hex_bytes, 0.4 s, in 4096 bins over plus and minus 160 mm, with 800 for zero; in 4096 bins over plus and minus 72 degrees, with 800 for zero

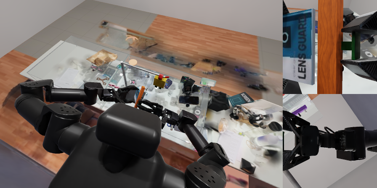R -15 728 356, -90 -11 41, 32 -81 49, 30. L -34 783 457, 80 51 32, -32 81 -49, 93. Camera 894, 0 86 51, 100 0 0

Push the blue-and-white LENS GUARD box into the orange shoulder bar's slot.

800800800800800800FFF85B7F47C28037F17FA7DB
